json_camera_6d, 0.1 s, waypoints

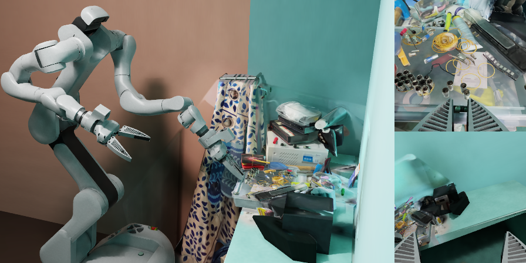R -219 63 1624, 87 47 -16, -43 55 -71, 119. L 186 186 1887, 65 75 12, -22 34 -92, 20. Camera 916, 0 -94 -34
{"right": {"position": [-0.219, 0.063, 1.624], "rotation": [0.243, -0.688, -0.684, -0.432, 0.555, -0.711], "gripper": 0.119}, "left": {"position": [0.186, 0.186, 1.887], "rotation": [0.731, -0.565, -0.382, -0.217, 0.338, -0.916], "gripper": 0.020}}

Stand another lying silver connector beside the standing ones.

{"right": {"position": [-0.219, 0.063, 1.624], "rotation": [0.243, -0.688, -0.684, -0.432, 0.555, -0.711], "gripper": 0.119}, "left": {"position": [0.183, 0.196, 1.859], "rotation": [0.739, -0.601, -0.303, -0.101, 0.347, -0.933], "gripper": 0.016}}
